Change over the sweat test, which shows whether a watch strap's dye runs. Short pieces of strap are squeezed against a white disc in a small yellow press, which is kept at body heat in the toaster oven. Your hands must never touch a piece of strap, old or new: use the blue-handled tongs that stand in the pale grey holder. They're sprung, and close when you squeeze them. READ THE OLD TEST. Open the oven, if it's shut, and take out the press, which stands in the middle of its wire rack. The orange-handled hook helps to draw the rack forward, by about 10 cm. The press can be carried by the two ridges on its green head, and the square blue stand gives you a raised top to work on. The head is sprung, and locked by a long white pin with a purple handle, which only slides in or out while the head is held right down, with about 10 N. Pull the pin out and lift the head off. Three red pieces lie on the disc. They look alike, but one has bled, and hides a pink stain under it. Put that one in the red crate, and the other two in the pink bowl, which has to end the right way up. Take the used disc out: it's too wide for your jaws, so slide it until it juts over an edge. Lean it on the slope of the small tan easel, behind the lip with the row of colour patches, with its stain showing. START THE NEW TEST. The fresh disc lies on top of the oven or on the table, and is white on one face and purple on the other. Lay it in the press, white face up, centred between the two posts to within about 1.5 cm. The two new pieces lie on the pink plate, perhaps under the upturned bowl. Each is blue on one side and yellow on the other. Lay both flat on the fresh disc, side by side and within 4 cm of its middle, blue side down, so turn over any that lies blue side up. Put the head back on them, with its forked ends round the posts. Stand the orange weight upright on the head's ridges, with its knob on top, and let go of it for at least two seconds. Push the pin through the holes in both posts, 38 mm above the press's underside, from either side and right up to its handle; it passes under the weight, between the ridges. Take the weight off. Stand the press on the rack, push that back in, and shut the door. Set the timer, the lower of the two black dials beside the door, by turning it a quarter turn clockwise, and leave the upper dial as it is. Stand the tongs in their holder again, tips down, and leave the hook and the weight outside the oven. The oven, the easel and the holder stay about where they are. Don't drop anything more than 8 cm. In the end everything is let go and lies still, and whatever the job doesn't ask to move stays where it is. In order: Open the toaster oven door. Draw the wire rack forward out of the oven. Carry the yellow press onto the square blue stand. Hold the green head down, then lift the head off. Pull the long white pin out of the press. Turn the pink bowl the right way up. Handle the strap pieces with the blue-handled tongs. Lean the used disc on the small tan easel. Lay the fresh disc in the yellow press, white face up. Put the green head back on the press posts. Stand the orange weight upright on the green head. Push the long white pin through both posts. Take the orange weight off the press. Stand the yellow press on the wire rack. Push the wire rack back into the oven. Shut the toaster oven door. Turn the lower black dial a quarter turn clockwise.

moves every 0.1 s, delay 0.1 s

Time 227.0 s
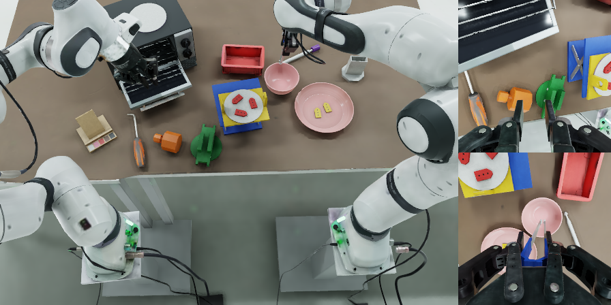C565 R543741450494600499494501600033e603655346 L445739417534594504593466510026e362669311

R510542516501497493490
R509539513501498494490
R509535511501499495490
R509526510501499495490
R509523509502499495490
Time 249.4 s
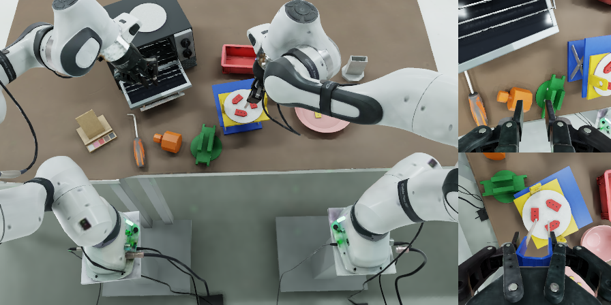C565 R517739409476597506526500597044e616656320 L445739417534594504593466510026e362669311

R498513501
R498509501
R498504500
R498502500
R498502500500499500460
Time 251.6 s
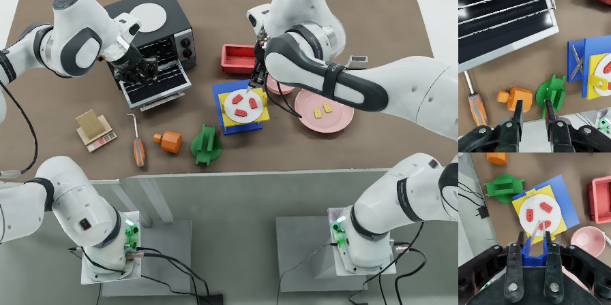C565 R520723416477597505520499598032e615655323 L445739417534594504593465510026e362669311

R536490549499492490490
R526497538499494491490
R525502538499494491490
R528505538499493491490
R532507541499493490490
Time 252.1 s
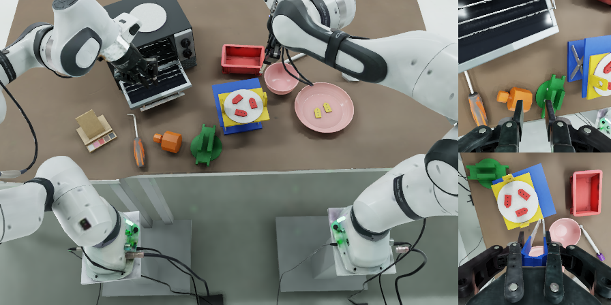C565 R528722429482598504512498599032e611654329 L445739417534594504593465510026e362669311

R529505534499494492490
R528510533499494491490
R528515533499493491490
R531520535499493490490
R526516529499494492490
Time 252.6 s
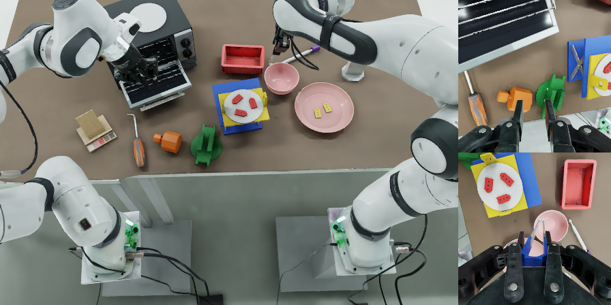C565 R535727441488599502504499600032e607654337 L445739417534594504593465510026e362669311

R524521528500494492490
R522526527500493492490
R523532528500492491490
R519526524500494492490
R517531520501495493490
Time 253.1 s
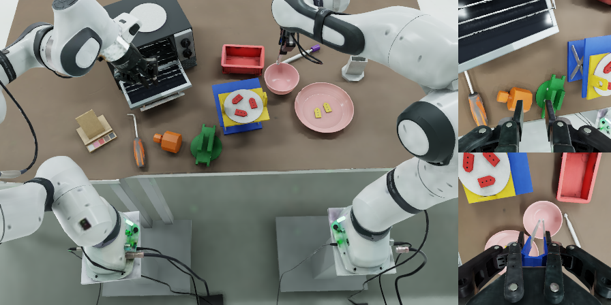C565 R541738449493600499497500600032e603654345 L445739417534594504593465510026e362669311

R515533517501495494490
R514530514501495494490
R514531509501496495490
R513529506501498495490
R513526504502498496490
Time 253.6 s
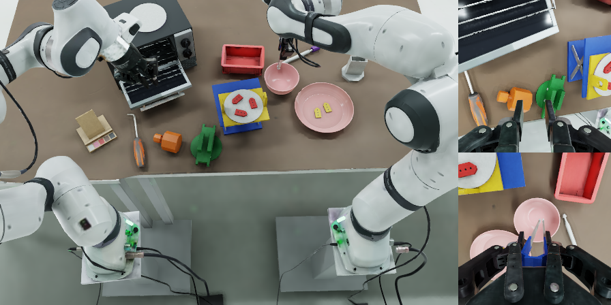C565 R542751453497600498492502600032e599656351 L445739417534594504593465510026e362669311

R513517503502499496490
R513514502502499496490
R512511502502499496490
R512511503502499496490
R511511503502499496490
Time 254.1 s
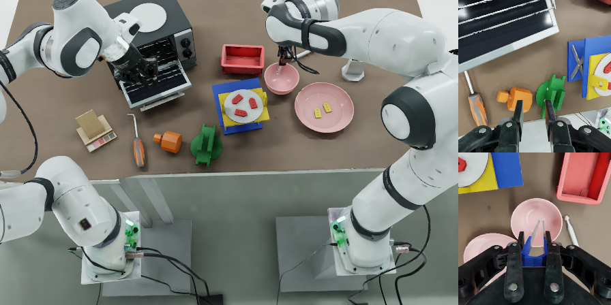C565 R542758453497600499492501600032e598656353 L445739417534594504593465510026e362669311

R511511503501499496490
R511511503501499497490
R511511503501499497490
R511509503502499497490
R510506503502499497490
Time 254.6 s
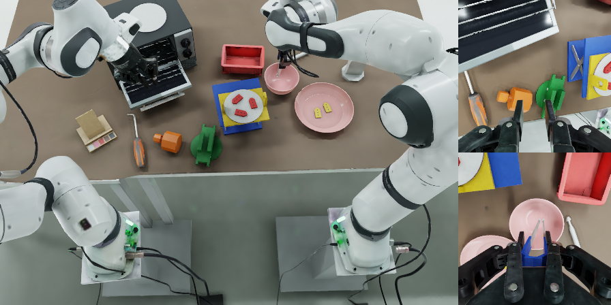C565 R542761453497600498492501600032e598656353 L445739417534594504593465510026e362669311

R510503503501499497490
R510500503501498497514
R510500503501498497512
R510500503501499497512
R509500502501499497507
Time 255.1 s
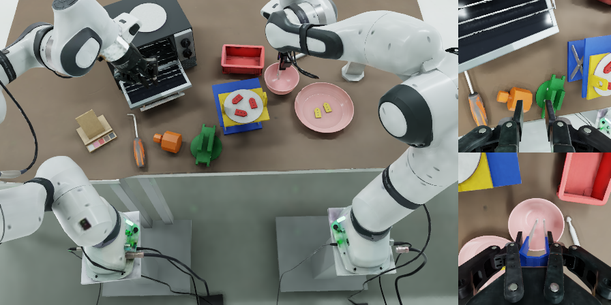C565 R543762454498600499492501600044e598656354 L445739417534594504593465510026e362669311

R507500501
R504500500
R502500499
hold
hold
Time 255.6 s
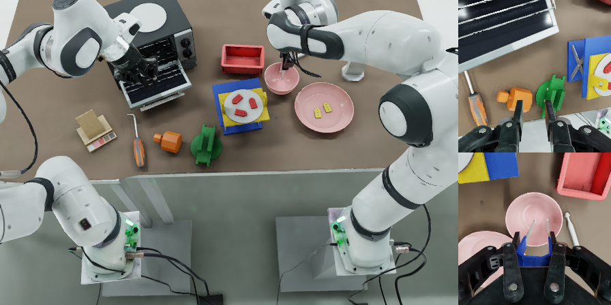C565 R545762454500600500491500600044e598656353 L445739417534594504593465510026e362669311

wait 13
R500483499
R500468499
R499453500
R498444501
R495437497501503502500
R491434493502505503500
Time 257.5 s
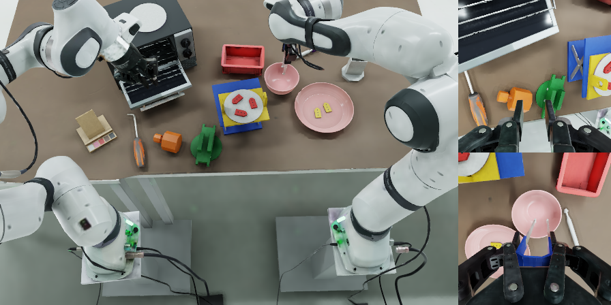C565 R546749453500600499491501600044e601655349 L445739417534594504593466510026e362669311

R483434483502508505500
R476436473502510507500
R467444461501511509500
R461451452501511510500
R460465450500510510500
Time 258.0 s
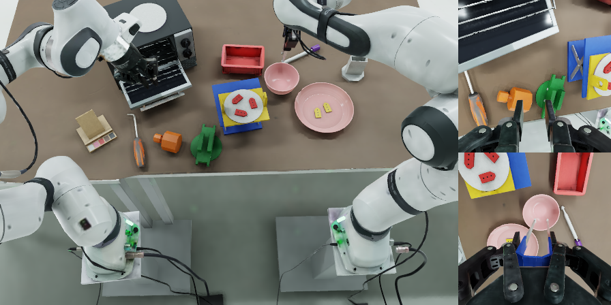C565 R540726444495600503503497600044e606654339 L445739417534594504593466510026e362669311

R462477450499509510500
R465487452499508509500
R467497453498508509500
R467502453499508509500
R467504454499508510500
